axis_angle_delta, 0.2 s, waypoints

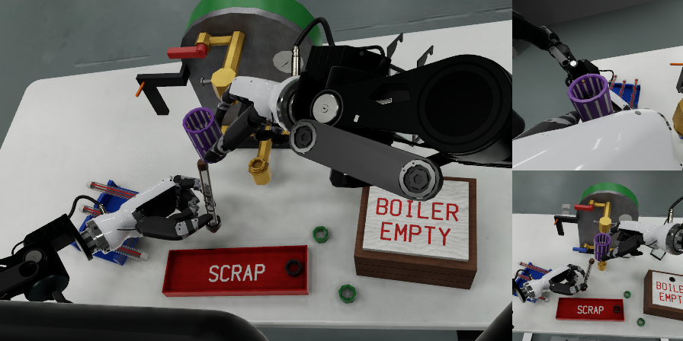R 342 -10 263, -18 90 -40, 97 10 -21, 37, tips -42 121 189, -44 177 205, -49 122 152, -69 128 142, -89 134 133. L 334 37 107, -3 -100 5, 100 -3 -8, 14, tips 37 103 197, 40 153 209, 44 111 154, 66 116 149, 87 119 142. Camera 6 -209 714, 53 25 -81, 13 -97 -22

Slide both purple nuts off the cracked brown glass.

right position: 0.0 -1.7 -0.2; rotation: 0.22 -0.43 -0.88 0.5; gripper: 2.2; thumb: 0.0 0.0 0.0; index: 0.0 0.0 0.0; middle: 0.0 0.0 0.0
left position: -1.4 1.1 -0.8; rotation: 0.87 0.22 -0.44 10.8; gripper: 0.0; thumb: 0.0 -0.1 0.0
